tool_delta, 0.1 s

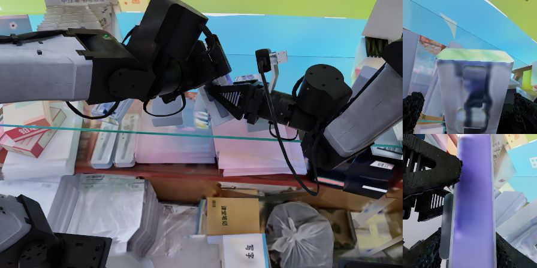R 16 412 388, -91 1 41, 34 59 73, 45. L -19 377 411, 34 62 71, 86 -51 4, 94. Camera 539, -4 82 57, 100 5 0

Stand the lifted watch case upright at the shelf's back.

R500500500500500500482 L504506508498501499500
